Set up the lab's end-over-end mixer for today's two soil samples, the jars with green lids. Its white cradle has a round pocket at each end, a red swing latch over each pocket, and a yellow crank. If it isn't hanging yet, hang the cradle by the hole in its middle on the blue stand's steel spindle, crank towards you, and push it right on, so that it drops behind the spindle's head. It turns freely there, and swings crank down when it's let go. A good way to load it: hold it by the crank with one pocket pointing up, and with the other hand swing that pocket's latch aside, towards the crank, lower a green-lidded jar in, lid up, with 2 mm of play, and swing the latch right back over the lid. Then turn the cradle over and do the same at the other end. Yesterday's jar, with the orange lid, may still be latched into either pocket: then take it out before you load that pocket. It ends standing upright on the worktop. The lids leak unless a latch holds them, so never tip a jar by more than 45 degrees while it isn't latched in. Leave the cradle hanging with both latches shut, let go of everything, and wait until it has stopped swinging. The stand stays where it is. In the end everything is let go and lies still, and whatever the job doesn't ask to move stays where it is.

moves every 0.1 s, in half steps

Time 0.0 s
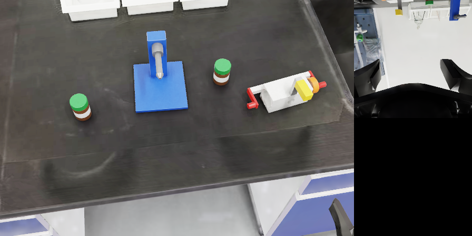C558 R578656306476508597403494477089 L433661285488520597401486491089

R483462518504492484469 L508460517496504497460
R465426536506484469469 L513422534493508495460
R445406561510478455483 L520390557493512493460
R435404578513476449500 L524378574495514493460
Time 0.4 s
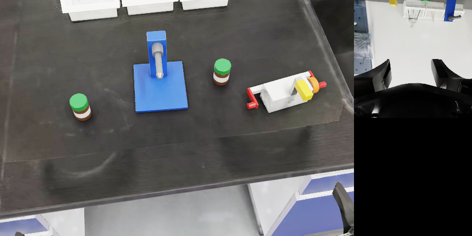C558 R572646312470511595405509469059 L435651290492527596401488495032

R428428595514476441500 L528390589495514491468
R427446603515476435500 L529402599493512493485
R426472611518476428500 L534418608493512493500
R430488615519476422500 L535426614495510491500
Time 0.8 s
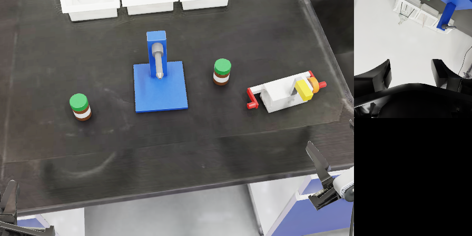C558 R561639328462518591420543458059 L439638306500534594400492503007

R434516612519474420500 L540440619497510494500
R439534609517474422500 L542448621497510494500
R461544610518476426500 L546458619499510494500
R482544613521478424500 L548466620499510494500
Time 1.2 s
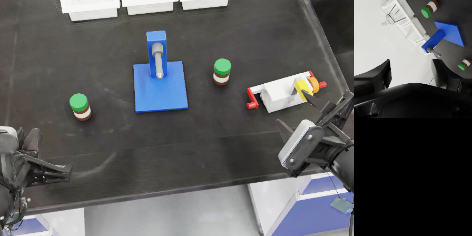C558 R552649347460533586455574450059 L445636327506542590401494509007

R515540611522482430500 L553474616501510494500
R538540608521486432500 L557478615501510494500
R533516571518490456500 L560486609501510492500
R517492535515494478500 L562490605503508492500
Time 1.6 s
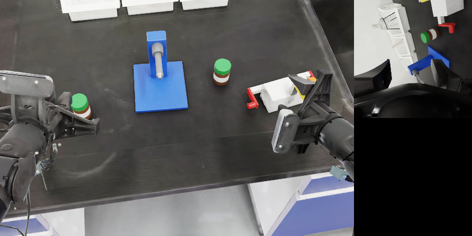C558 R556660362465541584486587452059 L454641348511549586401497514007

R507472511511498493500 L565496600505508495500
R503468505510500499500 L566496596505508493500
R505468505508502501500 L544476559509506495500
R505470505508502501500 L525452522513504496500
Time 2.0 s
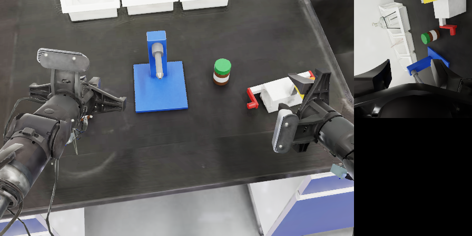C558 R556660362464540584489588453059 L461651362514554583401499517007

R506472503508502501500 L512432500515502494500
R504476501506502503500 L509422495517502494500
R502482500 L509424495517502496500
R502490500 L507426493517502496500
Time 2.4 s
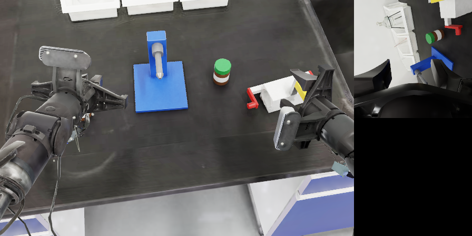C558 R556657363465538586489589456059 L462650363515553584402500518007

R502496500 L507434491515502496500
L505450493510500497500
L503474496506500499500
L500492498
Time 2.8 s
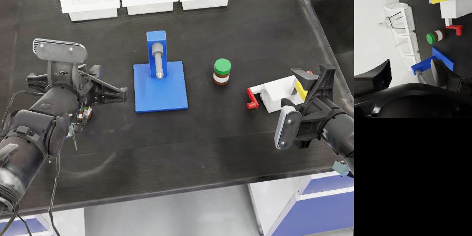C558 R557656363465538586488589456059 L463642362516548586402500518007

hold
hold
hold
R510512503506488471500
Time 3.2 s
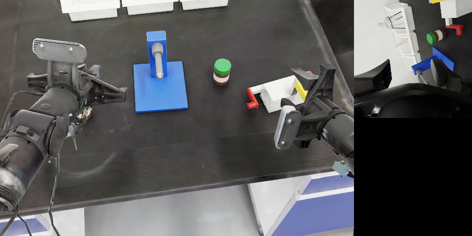C558 R557656363465537586488589456059 L463642362516548586402500518007

R523522507512478443500
R529532510515466421500
R533542513514462413500
R535552513512462411500
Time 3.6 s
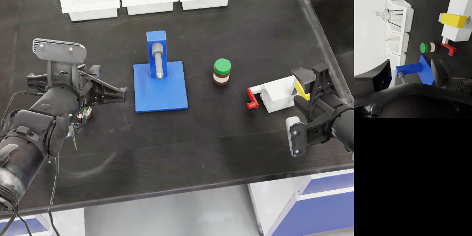C558 R561658365465542584530590468059 L463642362516548586402500518006

R537556511512462411500
R539556511510460411500
R539554511510460411500
R541554512510458413500
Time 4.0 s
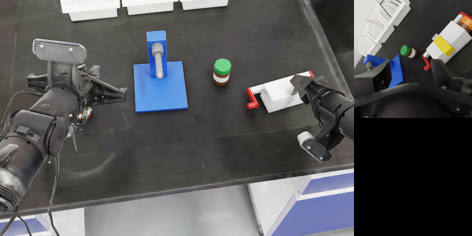C558 R566663367466550580573568488059 L463642362516548586402500518007

R543554510508458412500
R547556511508458412500
R547554511508458412500
R551556511508456412500
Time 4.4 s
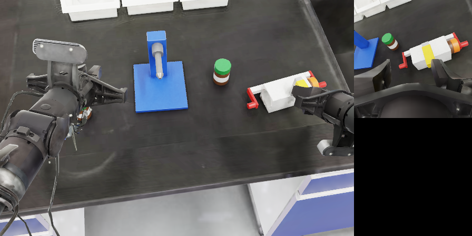C558 R570669368469557576594530516059 L463642362516548586402500518007

R553554511506456412500
R545544508503472438500
R536530505501490462500
R530522504499502480500
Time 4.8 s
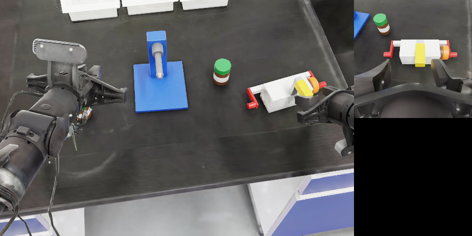C558 R573672369470562572594504535059 L463642362516548586402500518006

R528518504498506486500
R528518504498508488500
R528518504498508488500
R528516504497508490500
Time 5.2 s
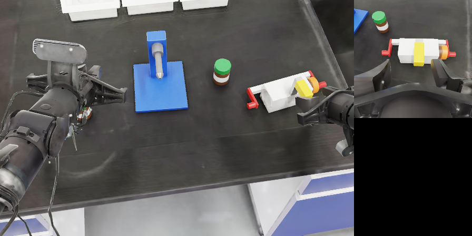C558 R574673369472563572594501535059 L463642362516548586402500518007

R522512503497508492500
R514506502499506496500
R508504501
hold
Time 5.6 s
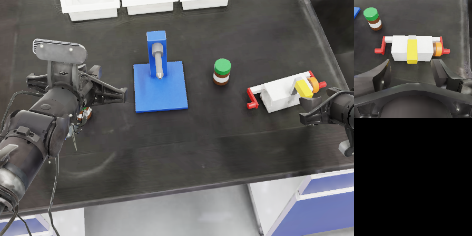C558 R576675370476565572595499532059 L463642362516548586402500518007

hold
hold
hold
R494510511498500500489
R491518521496500497489
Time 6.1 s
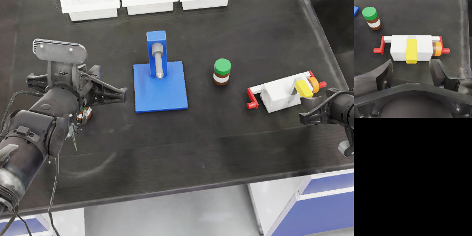C558 R577675370476565572595499532053 L463642362516548586402500518007

R491514519498500500495
R489514519498498500500
R489512519
R489510521
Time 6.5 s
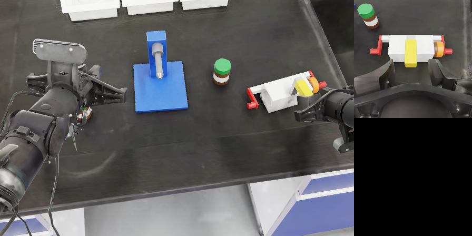C558 R576679374477567571595499532049 L463642362516548586402500518006

R490504515
R490502513500500498500
R490502513
R492502515
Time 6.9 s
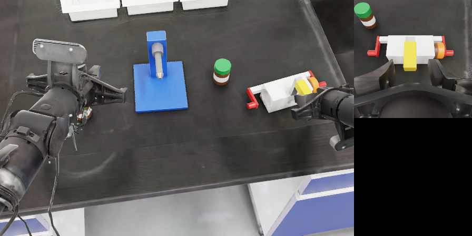C558 R575681376478568570595499532049 L463642362516548586402500518006

R492504513
R490502515
R492498511
R493492507
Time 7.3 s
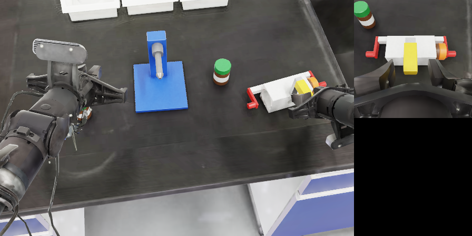C558 R574683377478568570595499531049 L463642362516548586402500518006

R494490503502498500460
R494490501502498500460
R494490501500498500467
R496490501500498500481
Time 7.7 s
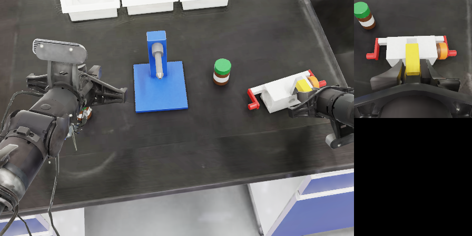C558 R574683378478568570595499531020 L463642362516548586402500518006

R496490501502498500481
R496492499502498500481
R496492499
R496494499
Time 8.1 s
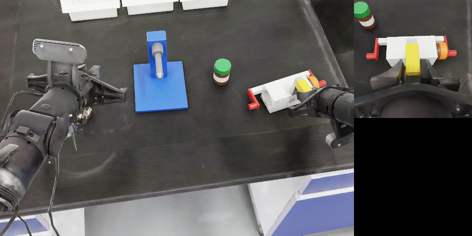C558 R574683378478568570595499531020 L463642362516548586402500518006

R496494499
R496494499
R498494500
R498494500
R498494500
R498496500
R498496500
R498496500
R498496500
R500496500
hold
R500496502
R500496502
R496468499507506511490
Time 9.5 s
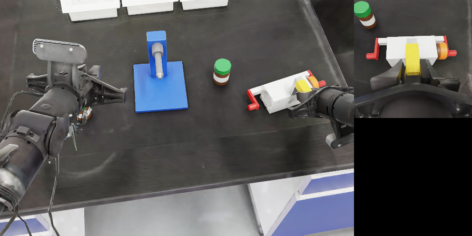C558 R574683377477568569595499532020 L463642362516548586402500518006

R492440497511514524490
R475420491511516534490
R463412489512518542490
R437420477505514551490
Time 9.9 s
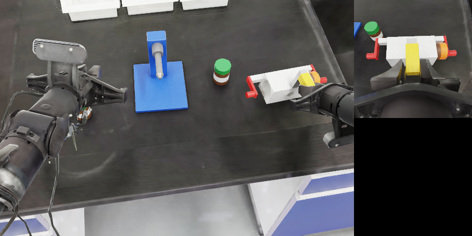C558 R571673375474561575597512523020 L463642362516548586402500518006

R414430466500510559490
R395438457493506566490
R385440452491504567490
R383442454488500569490
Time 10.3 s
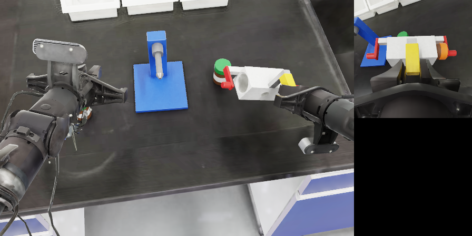C558 R556665367461555574590540518020 L463642362516548586402500518006

R385446456486498571490
R386456462484496572490
R390464467482496572490
R391476473482494572490
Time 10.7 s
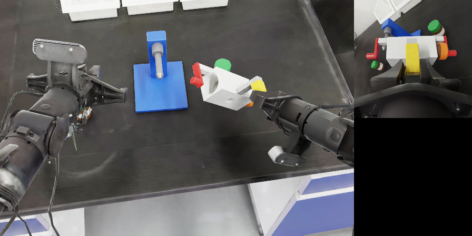C558 R539661360445546569573567514020 L463642362516548586402500518006

R390484479482494574490
R387500486484496574490
R386510490488498575490
R399506498495500566490
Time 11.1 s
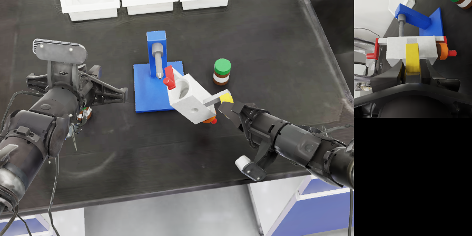C558 R523668355433537564550586503020 L463642362516548586402500518006

R415492504502504557490
R434476513510504548490
R450464523512506544490
R463456535515504538490
